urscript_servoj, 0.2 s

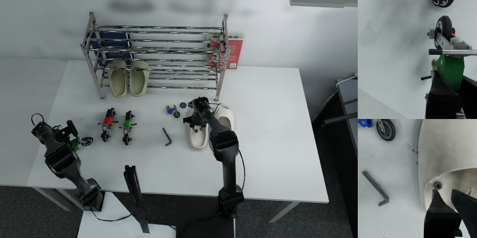R joints 20 114 -84 2 62 17, 366 -155 62, 0 0 -100, 5 -100 0, 27. L joints 46 88 -54 -16 64 105, 219 442 91, 14 -18 -97, -81 -59 0, 23. Camera -349 -123 1351, 51 4 -86, 6 -100 -1
servoj([0.3434, 1.9876, -1.4680, 0.0364, 1.0795, 0.3020]) # right
rq_move(186) # right
servoj([0.7945, 1.5319, -0.9457, -0.2821, 1.1148, 1.8351]) # left
rq_move(197) # left

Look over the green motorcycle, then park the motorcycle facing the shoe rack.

servoj([0.7260, 1.4793, -1.0313, -0.2550, 1.1535, 1.6610]) # left
rq_move(255) # left
